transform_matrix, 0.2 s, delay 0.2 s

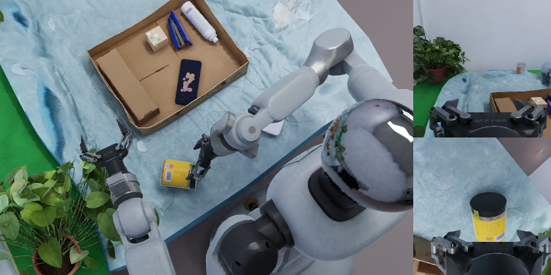R 292 176 114, 18 46 -87, -67 71 23, 102. L 485 341 276, 96 -14 -25, -14 -99 1, 102. Camera 7 307 1443, 24 -16 -96, -56 -83 0
right matrix: -0.722 -0.668 0.181 0.292 -0.540 0.707 0.458 0.176 -0.434 0.233 -0.870 0.114; gripper: 0.102
left matrix: 0.248 -0.143 0.958 0.485 -0.023 -0.990 -0.142 0.341 0.969 0.014 -0.248 0.276; gripper: 0.102

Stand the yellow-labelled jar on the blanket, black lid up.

right matrix: -0.671 -0.722 0.171 0.289 -0.611 0.668 0.425 0.180 -0.421 0.181 -0.889 0.110
